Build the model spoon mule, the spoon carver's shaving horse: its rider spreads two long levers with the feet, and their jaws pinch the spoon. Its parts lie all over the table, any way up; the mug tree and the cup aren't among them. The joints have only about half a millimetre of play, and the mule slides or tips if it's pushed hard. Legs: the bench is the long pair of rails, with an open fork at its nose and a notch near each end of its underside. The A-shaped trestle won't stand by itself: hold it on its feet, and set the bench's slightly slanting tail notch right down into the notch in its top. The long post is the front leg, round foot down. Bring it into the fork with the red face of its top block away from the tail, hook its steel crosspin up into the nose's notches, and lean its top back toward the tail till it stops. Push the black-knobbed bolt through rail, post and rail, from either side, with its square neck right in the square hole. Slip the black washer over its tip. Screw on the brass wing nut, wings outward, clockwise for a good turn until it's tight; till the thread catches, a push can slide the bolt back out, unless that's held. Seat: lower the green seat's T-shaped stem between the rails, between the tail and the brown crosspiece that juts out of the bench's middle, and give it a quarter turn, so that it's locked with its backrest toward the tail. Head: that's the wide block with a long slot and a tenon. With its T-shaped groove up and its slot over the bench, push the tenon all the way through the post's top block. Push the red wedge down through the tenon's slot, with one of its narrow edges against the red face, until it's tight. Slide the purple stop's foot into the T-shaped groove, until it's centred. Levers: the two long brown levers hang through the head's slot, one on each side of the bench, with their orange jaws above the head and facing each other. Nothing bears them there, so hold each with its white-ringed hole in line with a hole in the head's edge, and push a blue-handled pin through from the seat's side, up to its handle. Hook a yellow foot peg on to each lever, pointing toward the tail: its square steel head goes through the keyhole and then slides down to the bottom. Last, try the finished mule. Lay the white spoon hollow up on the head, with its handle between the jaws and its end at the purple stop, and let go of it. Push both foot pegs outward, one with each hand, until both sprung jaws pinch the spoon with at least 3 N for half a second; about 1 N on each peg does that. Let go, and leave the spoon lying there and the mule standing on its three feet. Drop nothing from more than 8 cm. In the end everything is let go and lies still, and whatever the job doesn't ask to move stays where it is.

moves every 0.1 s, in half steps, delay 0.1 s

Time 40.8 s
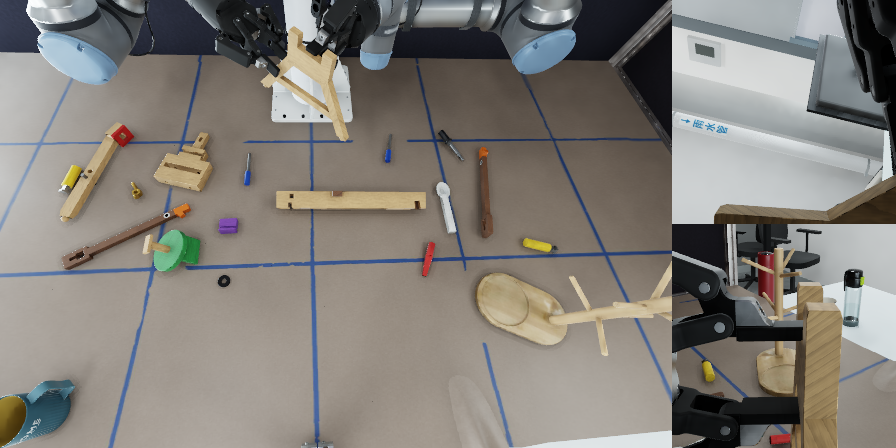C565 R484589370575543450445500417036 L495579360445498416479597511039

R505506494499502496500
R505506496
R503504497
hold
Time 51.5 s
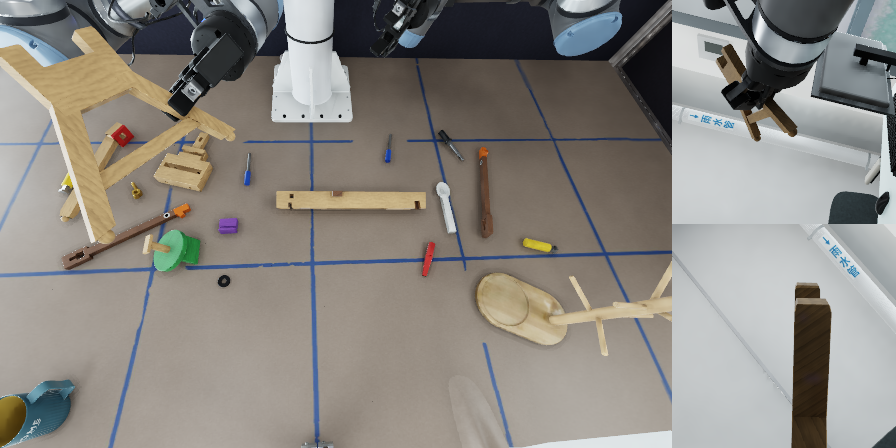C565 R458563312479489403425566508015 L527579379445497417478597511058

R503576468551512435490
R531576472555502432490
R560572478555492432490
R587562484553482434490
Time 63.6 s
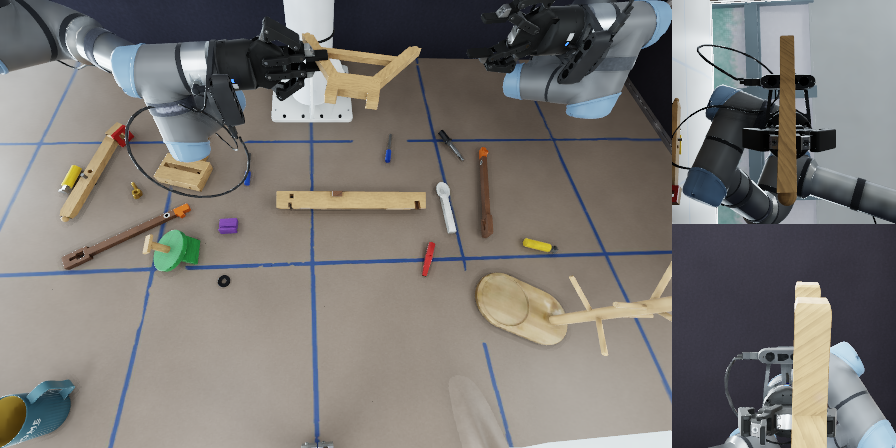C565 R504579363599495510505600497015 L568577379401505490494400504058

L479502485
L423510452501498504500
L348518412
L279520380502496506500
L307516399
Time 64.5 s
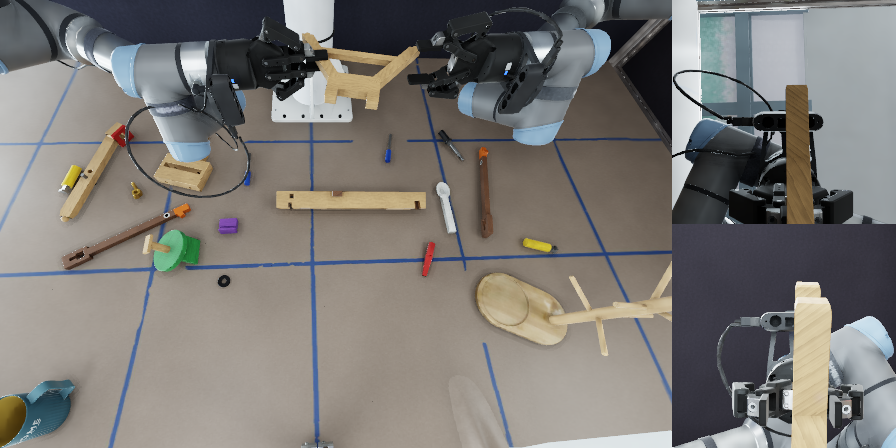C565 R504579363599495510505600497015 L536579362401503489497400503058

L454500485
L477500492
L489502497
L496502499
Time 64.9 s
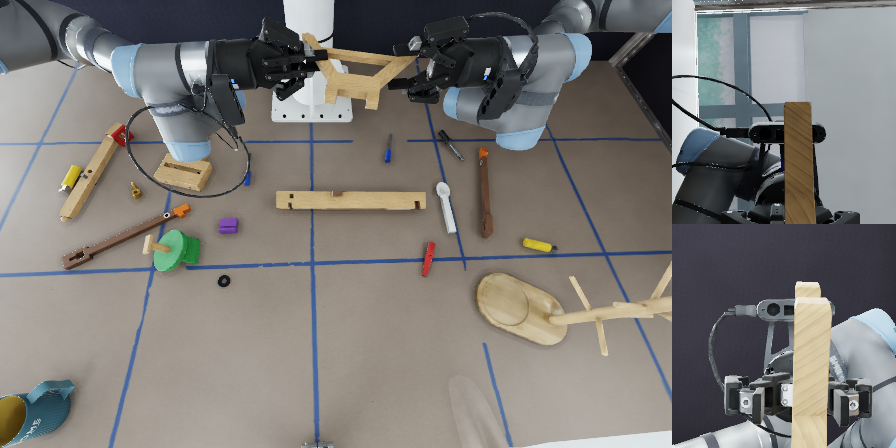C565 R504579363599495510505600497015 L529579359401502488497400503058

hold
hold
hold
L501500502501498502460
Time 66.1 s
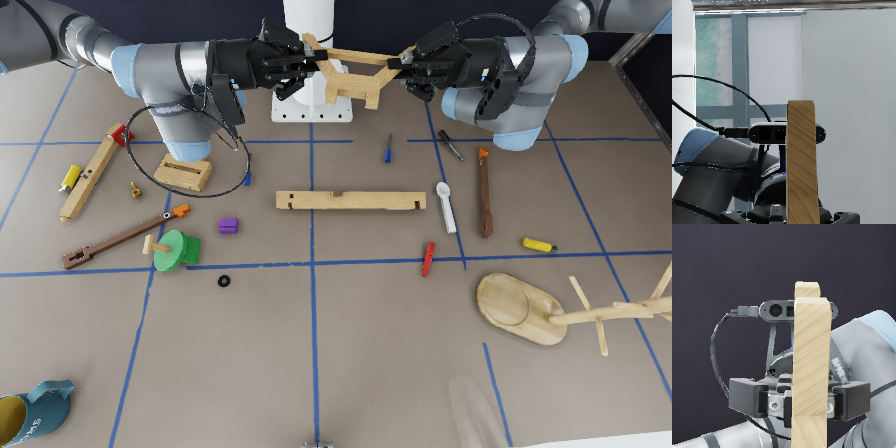C565 R504579363599495510505600497015 L528579359401502488498400503015

L499500498500500500485
L499500498500500500485
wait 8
R501500502500500500521
R501500502500500500521
R501500502500500500521
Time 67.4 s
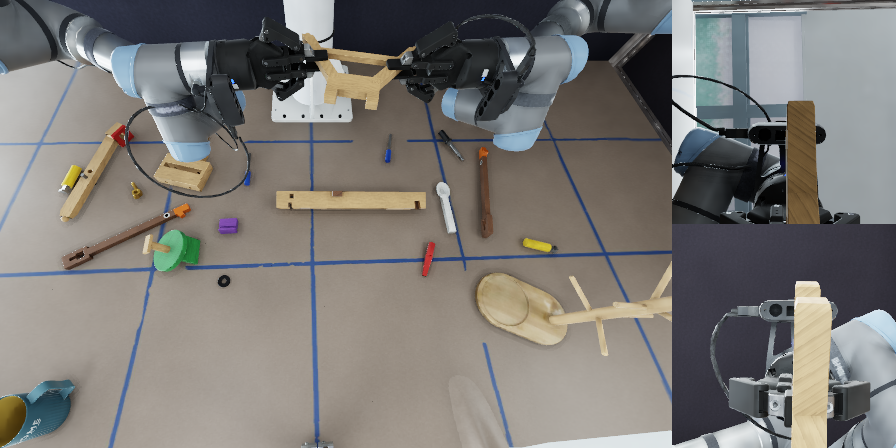C565 R504579363599495510505600497015 L528579359401502488498400503015

R501500502500500500521
R500502500500500500511
hold
hold
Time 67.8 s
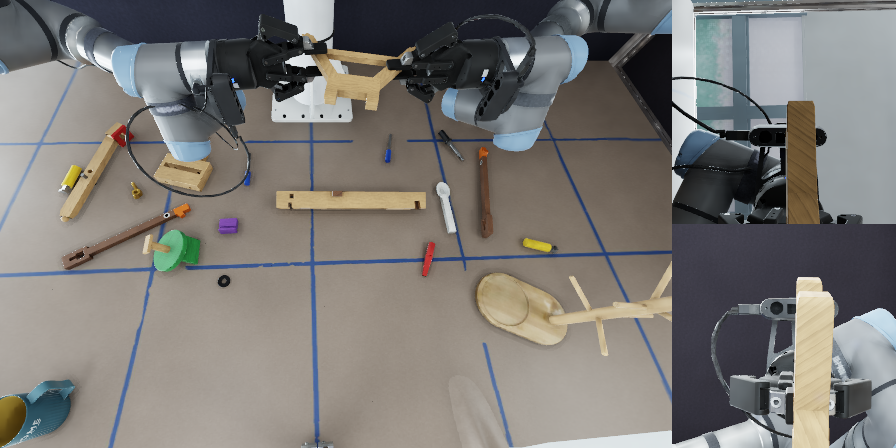C565 R504579363599495510505600497036 L528579359401502488498400503015

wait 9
R457502494
R375506485
R334506483
R352504486
R395502490
R438500495
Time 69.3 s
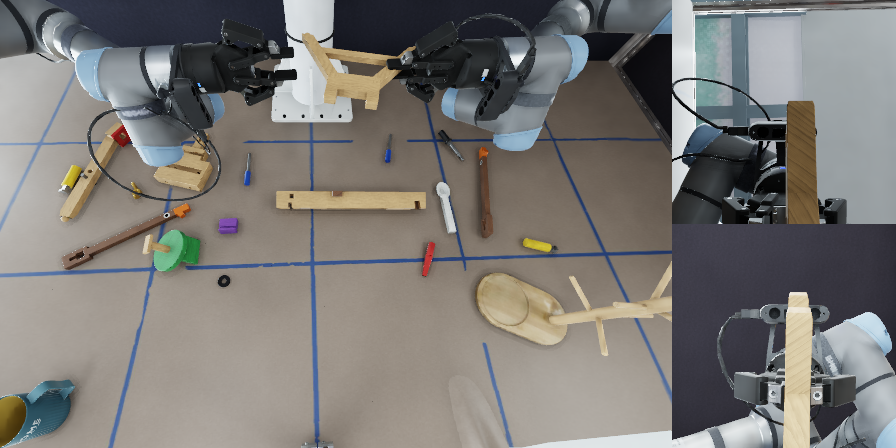C565 R488581361599495510505600497036 L528579359401502488498400503015

R468500499
R485498500
R494498500
hold
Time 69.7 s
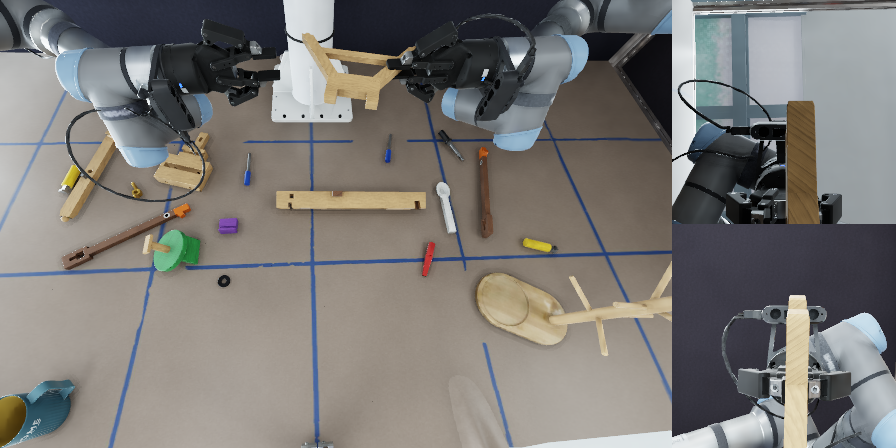C565 R483581361599495510505600497036 L528579359401502488498400503015

hold
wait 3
R460504493
R383508487
R343510484
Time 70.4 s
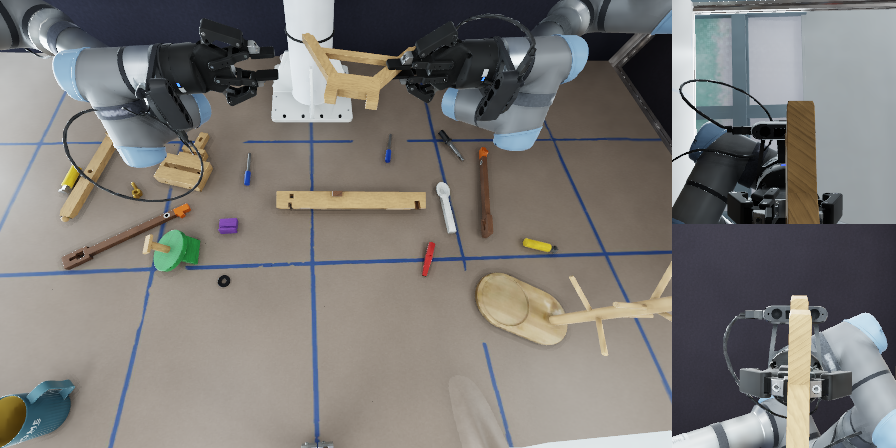C565 R481581361599495510505600497036 L528579359401502488498400503015

R361508487
R400504492
R443502496
R470502498
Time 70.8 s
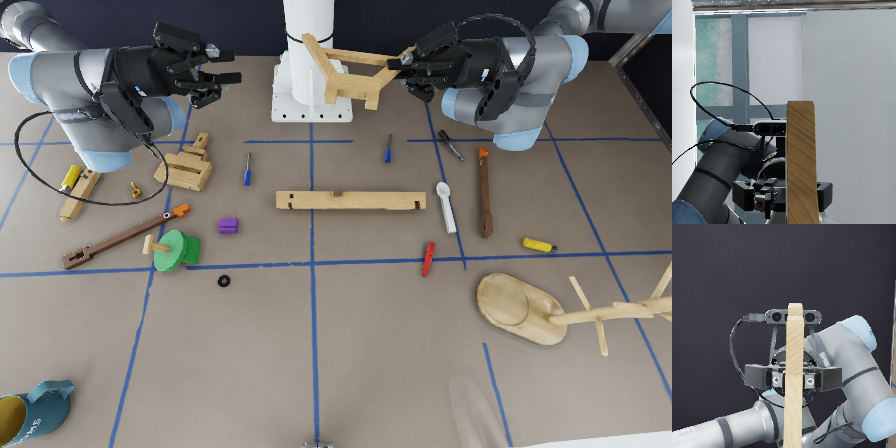C565 R465581359599495510505600497036 L528579359401502488498400503015

R487502500
R494500500
hold
hold
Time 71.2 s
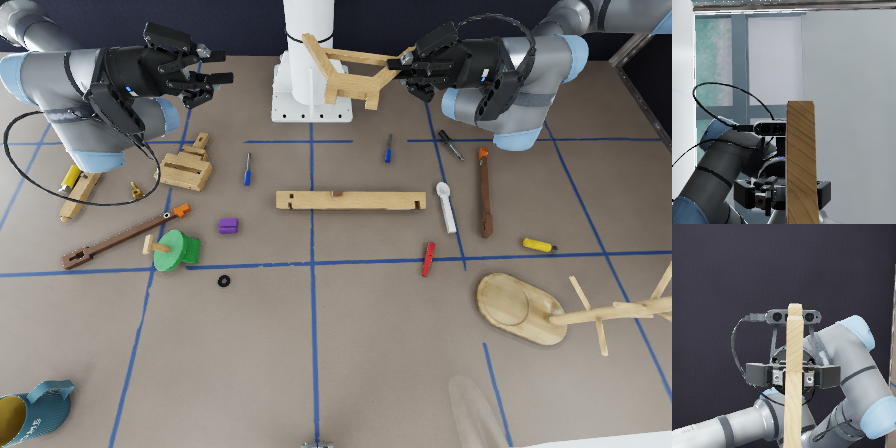C565 R463582359599495510505600497036 L528579359401502488498400503015

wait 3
L493504496495500497490
L473516487487500491490
L444534473473502481490
L412552457460506472490
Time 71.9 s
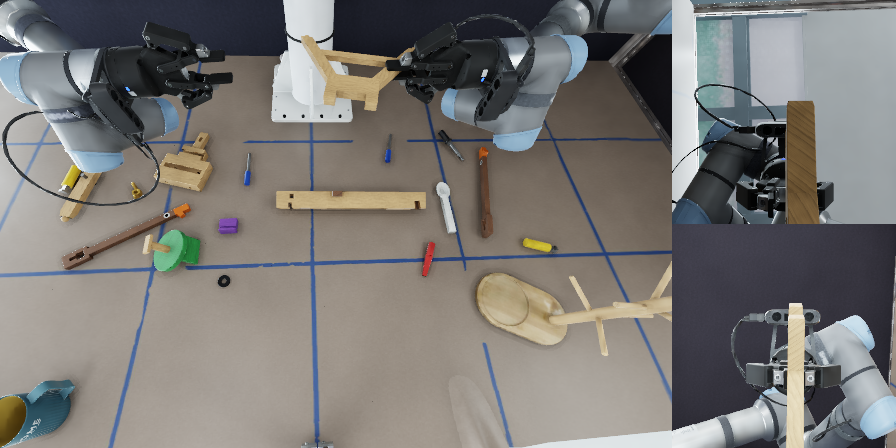C565 R462582359599495510505600497036 L527580358401503488497400505015

L386564446447510463490
L372570440441514461490
L370568443440516459490
L383560449445516464490
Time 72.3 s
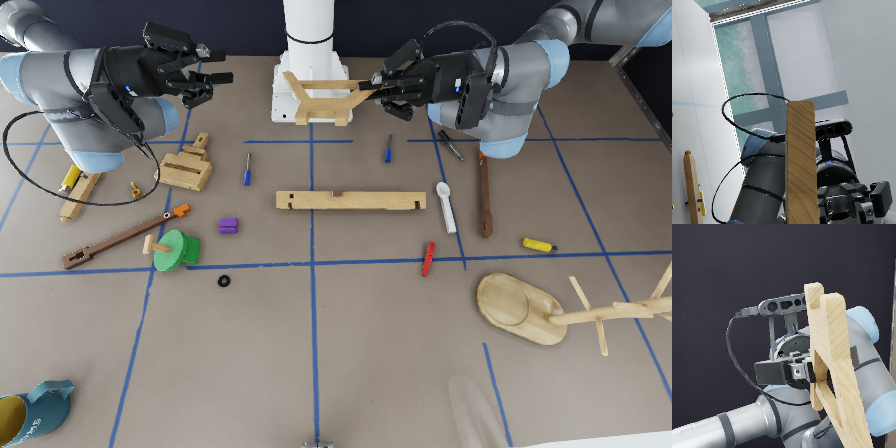C565 R463581359599495510505600497036 L515587352402514489484404524015

L407546461458514473490
L438530475471510481490
L462516486485506490490
L479508494492504494490
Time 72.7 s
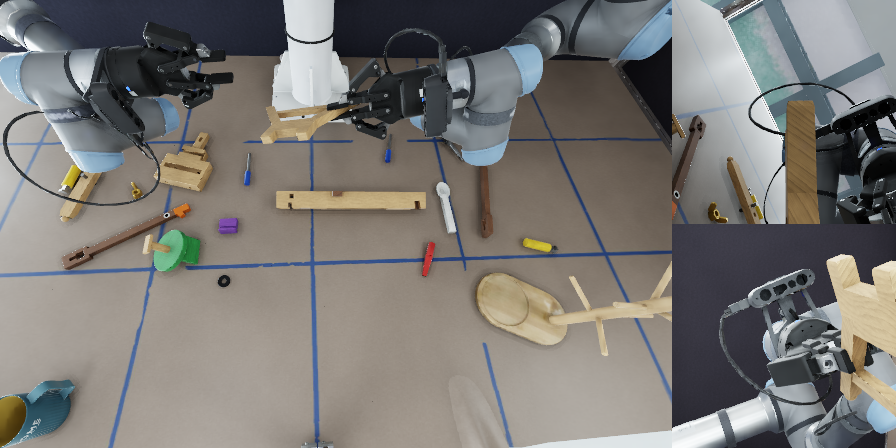C565 R463581359599495510505600497036 L504593347403524491474413543015

L489504497
L493502498
L496500499
hold
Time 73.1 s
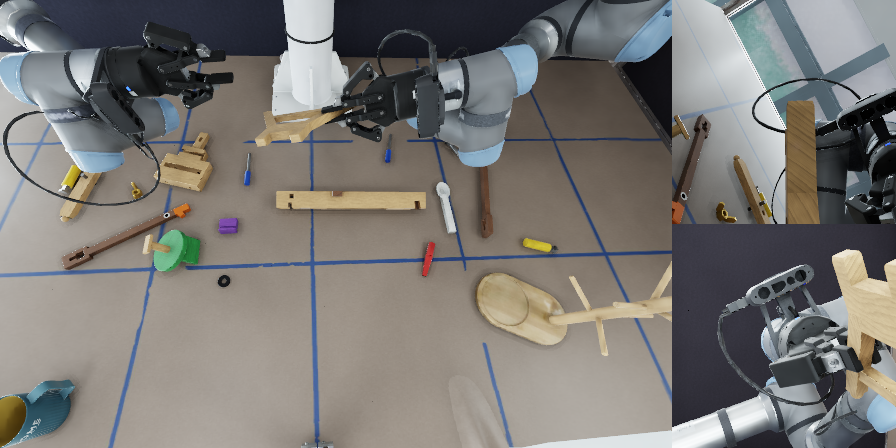C565 R463581359599495510505600497036 L502594346404526492473415545015

hold
hold
R499502498499498498500
R499508496493492496500
R497514490485484492500
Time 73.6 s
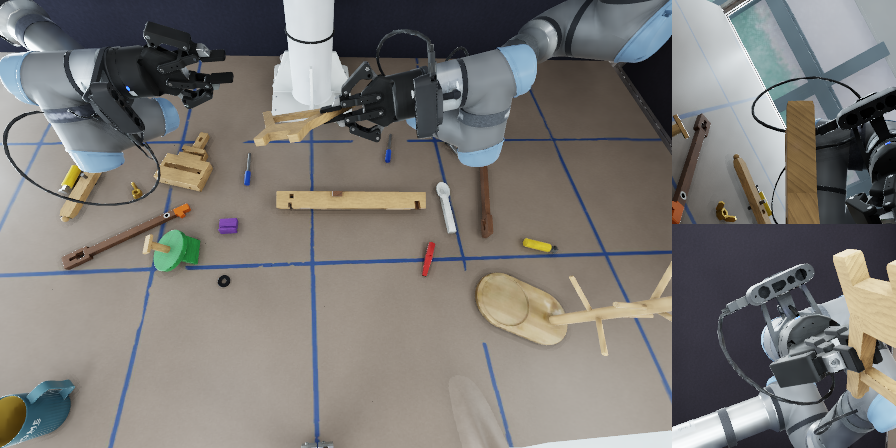C565 R463582359599495511506600497036 L501594346404526492473415545015

R492522481476474488500
R488530474464466486500
R480538466454460485500
R473544458447456484500
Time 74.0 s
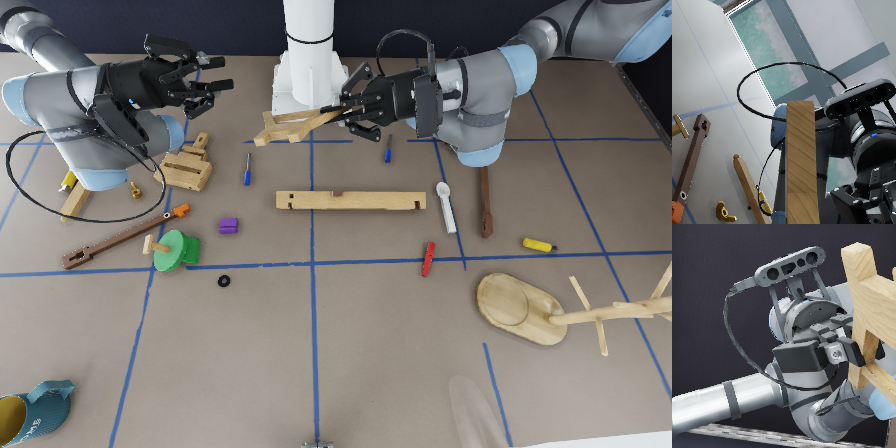C565 R462584358597492521511599489036 L501594346404526492473415545015

R465550452442456486500
R462552449440458489500
R459550447443462490500
R462544451450468494500
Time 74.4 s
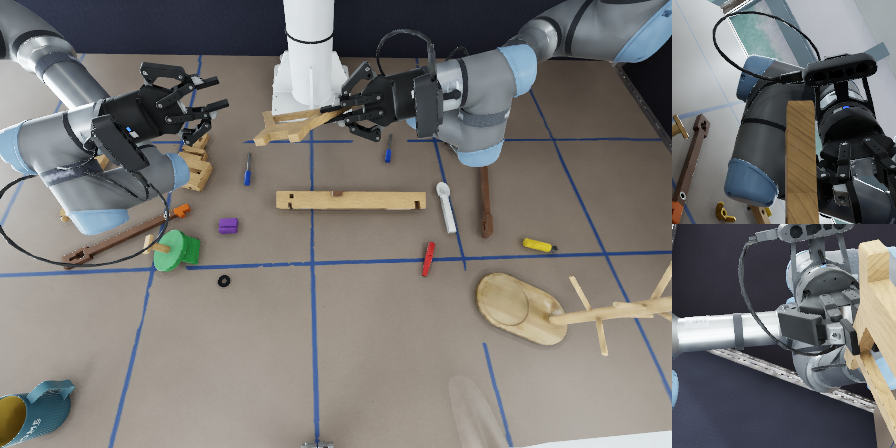C565 R458590353591493540521593470036 L501594346404526492473415545015

R469534459461476495500
R479522471474484497500
R489512483485492498500
R493506490492496500500
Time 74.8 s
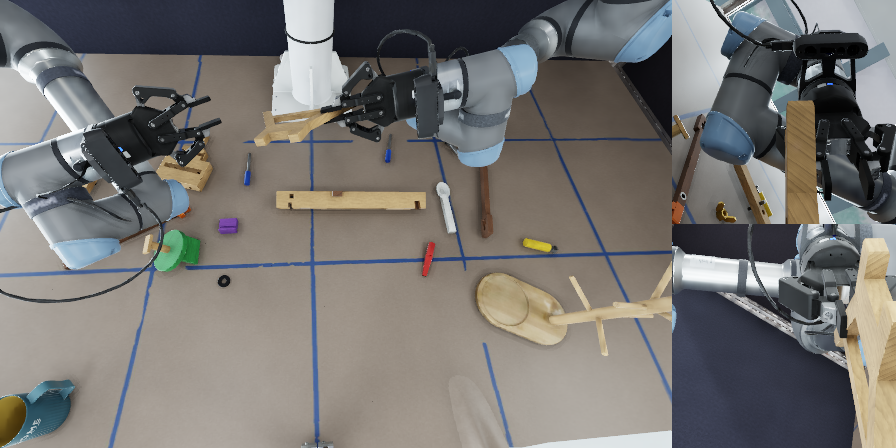C565 R455594348586498551527586457036 L501594346404526492473415545015

R498502494
R499500496
hold
hold
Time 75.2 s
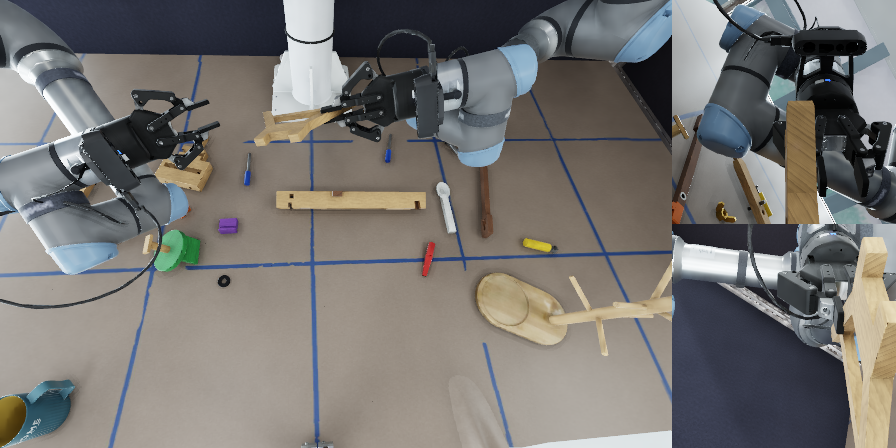C565 R454595347585500552528585455036 L501594346404526492473415545015

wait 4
R511504495
R537512485
R572522470
R602530463
R616532463502500499500
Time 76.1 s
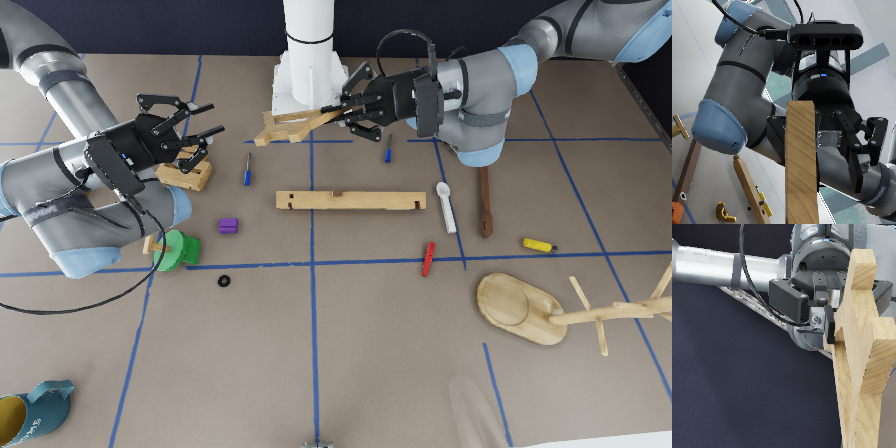C565 R458596345586500552527585454036 L501594346404526492473415545015

R604526471
R576518482
R547510490
R524506497
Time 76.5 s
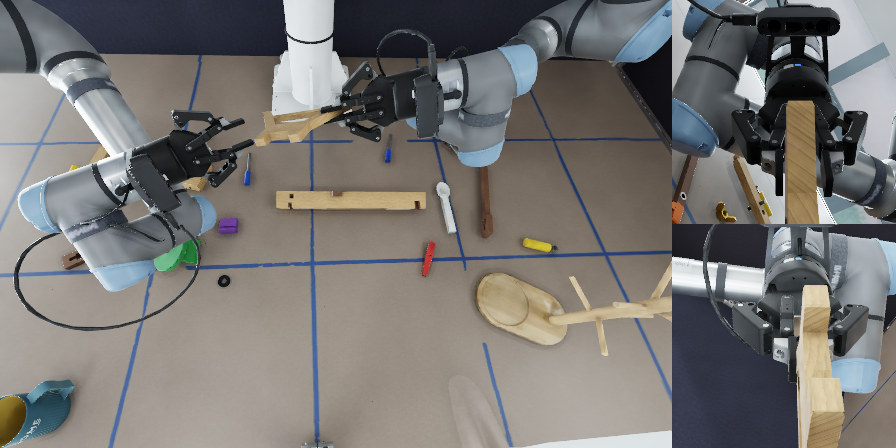C565 R470599340586500552527585455036 L501594346404526492473415545015

R513504500
R507504502
R503502503
R501502504
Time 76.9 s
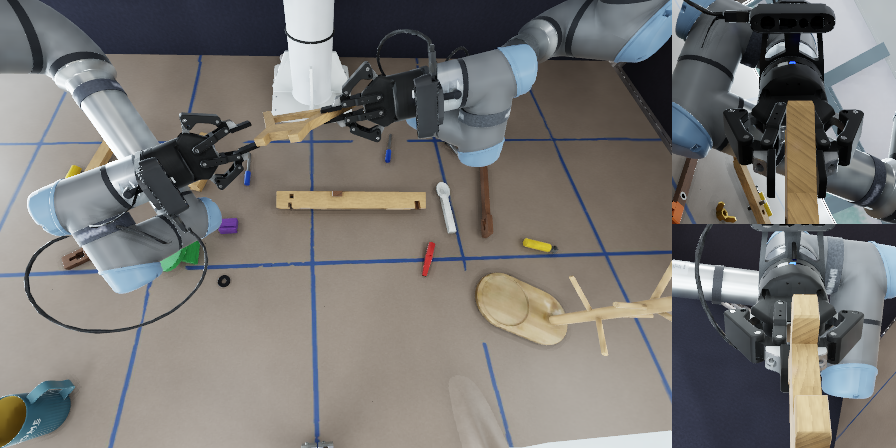C565 R472599340586500551527585455036 L501594346404526492473415545015

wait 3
R518500511
R551500531
R566500539
R558500535
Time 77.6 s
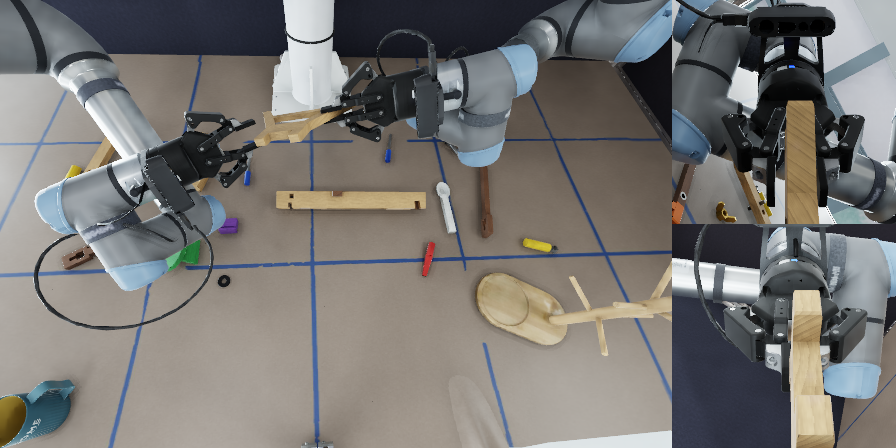C565 R474600342586499552528585455036 L501594346404526492473415545015

R541500525
R523500514
R511500507
R505500503
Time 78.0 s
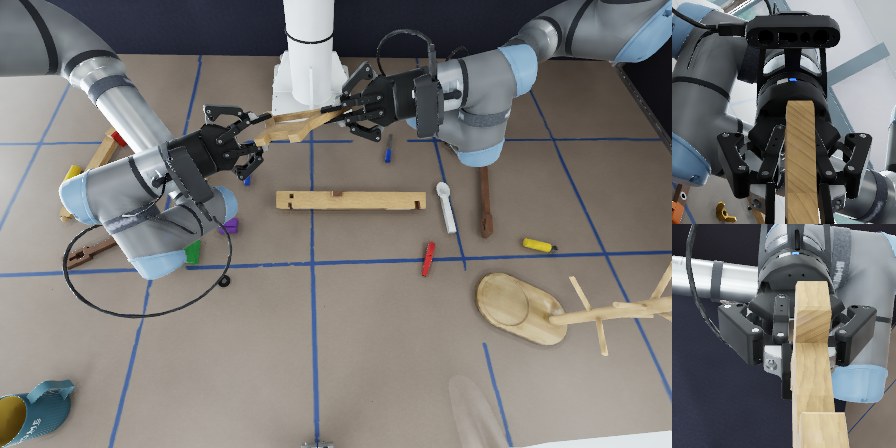C565 R480600345586499552528585455036 L501594346404526492473415545015

hold
hold
hold
R499502498500502500464
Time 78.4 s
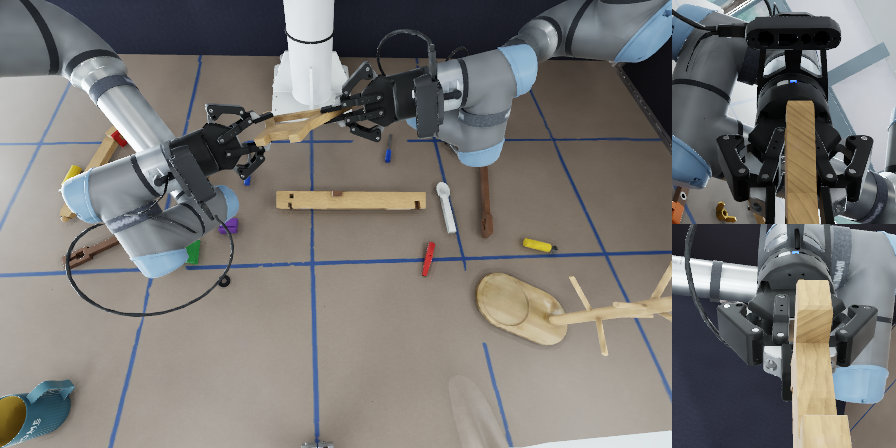C565 R481599346586500552528585455036 L501594346404526492473415545015

R499502498500502500464
R499500498500500500464
hold
R500500500500500500480
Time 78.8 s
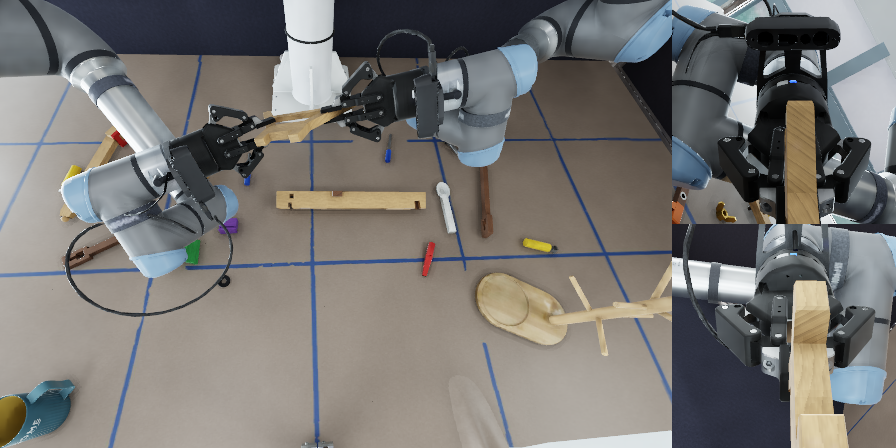C565 R481600345586500551527585455017 L501594346404526492473415545015

R500500500500500500485
R500500500500500500485
R500500500500500500485
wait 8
L500500500500500500521
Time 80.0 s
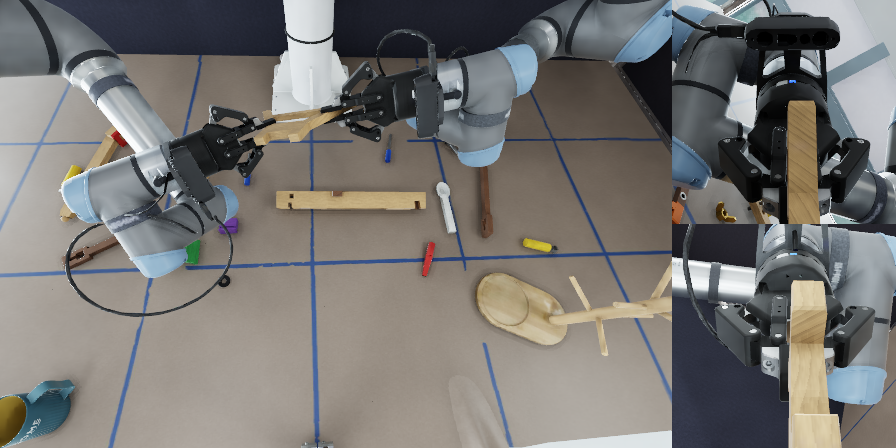C565 R481600345586500551527585455015 L501594346404526492473415545015

L500500500500500500521
L500500500500500500521
L500500500500500500521
L500500500500500500521
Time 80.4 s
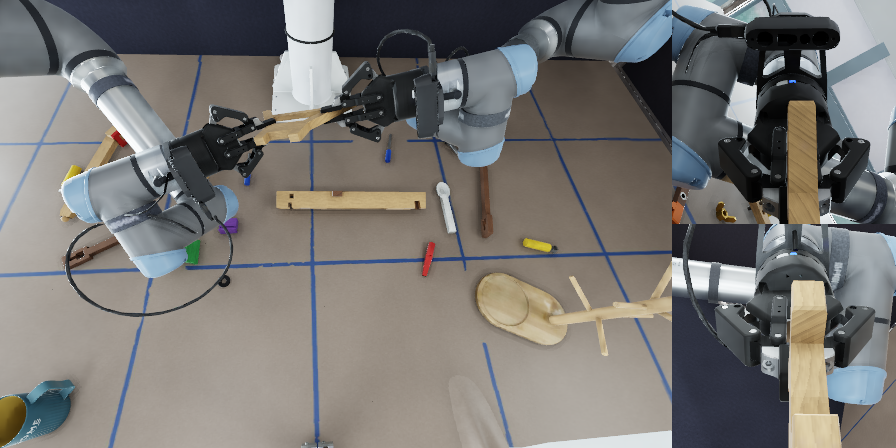C565 R481600345586500551527585455015 L501594346404526492473415545015

hold
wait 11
L544490501
L623468507
L663456514
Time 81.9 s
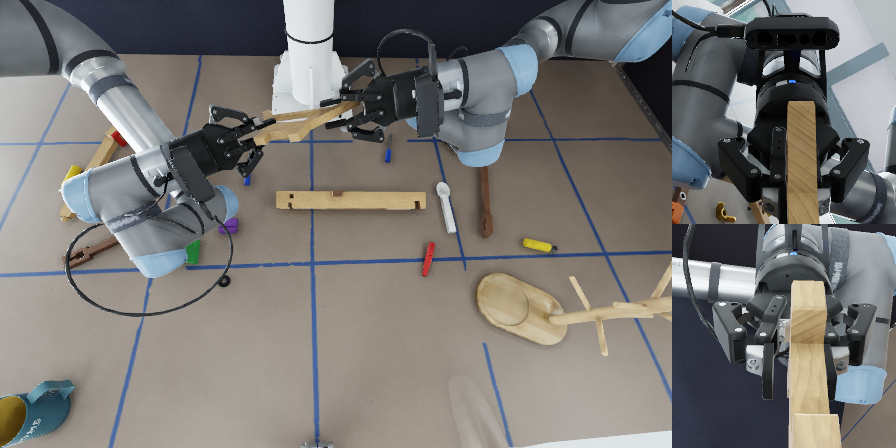C565 R481600345586500551527585455015 L503593346404526492473415545036

L644462514
L603472511
L559484508
L531492505
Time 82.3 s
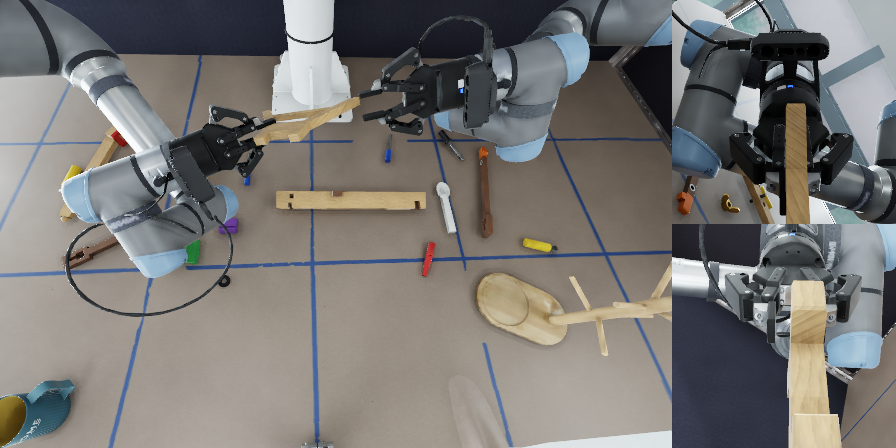C565 R481600345586500551527585455015 L519589348404526492473415545036

L515496502
L509498502
L504500501
hold
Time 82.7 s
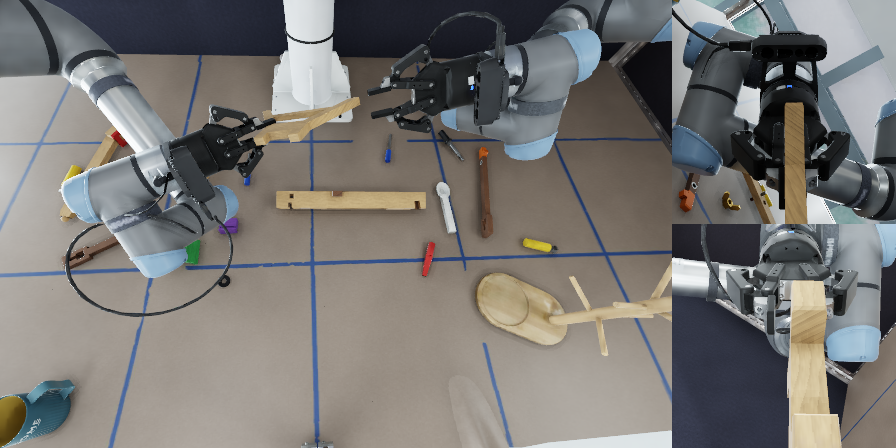C565 R481600345586500551527585455015 L522588348404526492473415545036

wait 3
R495488497
R482460489
R463416482
R440370474
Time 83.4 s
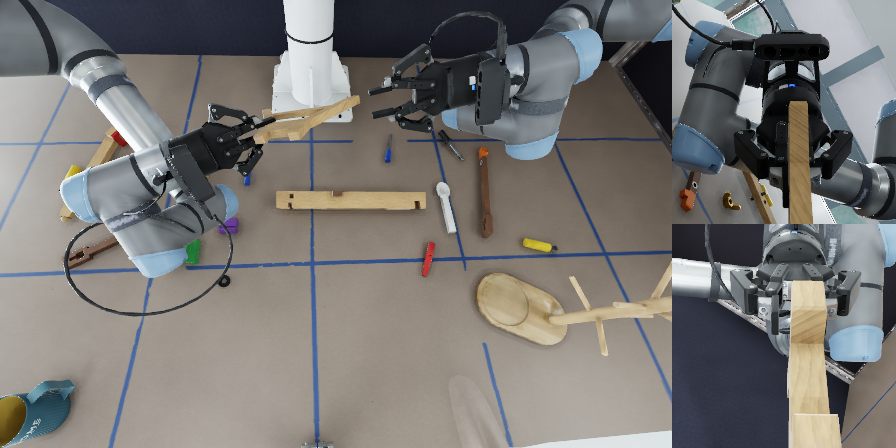C565 R480598345586499551527585455015 L522588348404526492473415545036

R418332478
R404310487
R398308501
R403324512
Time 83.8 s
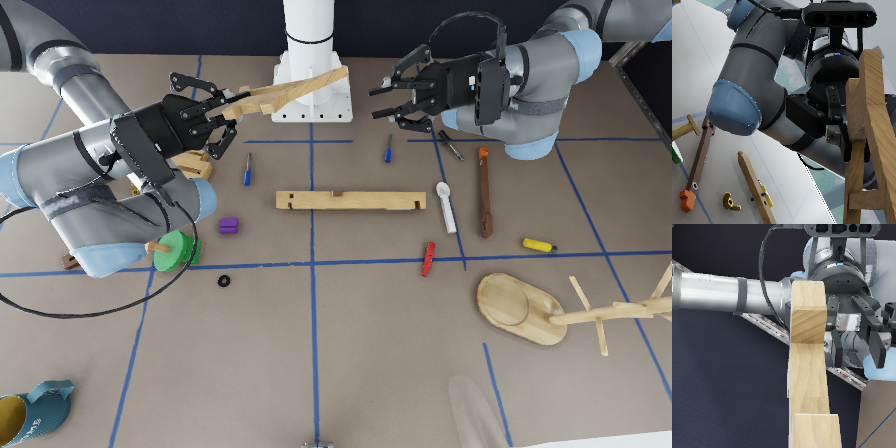C565 R472580343586499551528585455015 L522588348404526492473415545036

R422362517
R446408514
R467446510
R481472506
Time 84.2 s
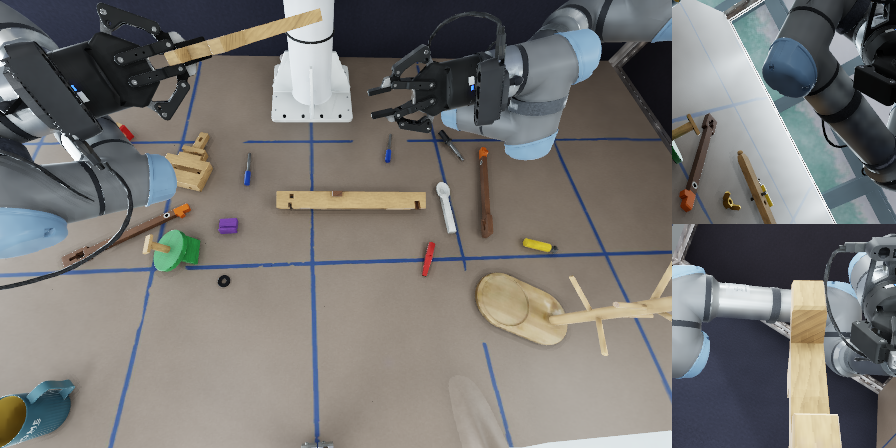C565 R462562344586499551528585455015 L522588348404526492473415545036

R490488503
R494494502
hold
hold
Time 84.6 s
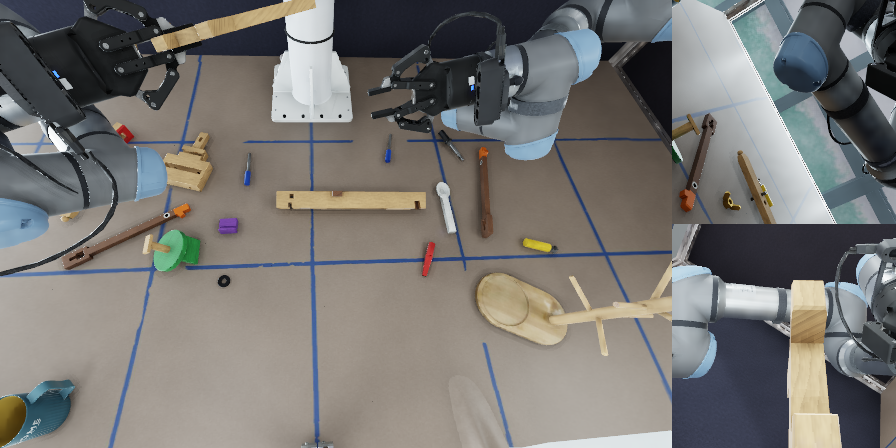C565 R461560345586499551527585455015 L522588348404526492473415545036

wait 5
L499502498
L495506491503498497500
L489514483508496493500
L479526471516492489500
L471538459522488483500
